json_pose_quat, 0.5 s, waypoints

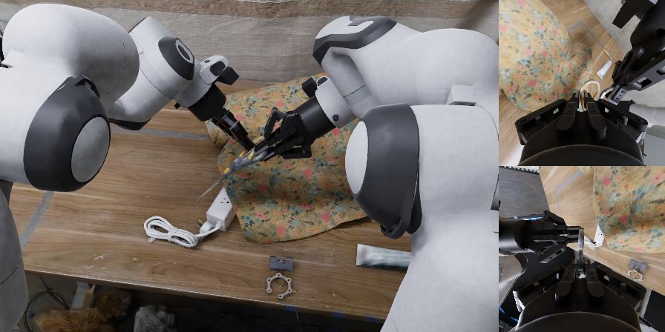R 513 -39 238, -23 76 -61, -14 -65 -75, 10. L 561 6 208, -9 -65 -76, -73 -48 49, 9. Camera -157 -96 953, 66 9 -75, 13 -99 0
{"right": {"position": [0.513, -0.039, 0.238], "rotation": [0.419, -0.898, 0.012, 0.136], "gripper": 0.010}, "left": {"position": [0.561, 0.006, 0.208], "rotation": [0.333, 0.854, -0.388, 0.101], "gripper": 0.009}}

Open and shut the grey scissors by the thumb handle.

{"right": {"position": [0.517, -0.042, 0.233], "rotation": [0.411, -0.898, 0.009, 0.160], "gripper": 0.000}, "left": {"position": [0.560, 0.002, 0.206], "rotation": [0.333, 0.851, -0.395, 0.097], "gripper": 0.000}}
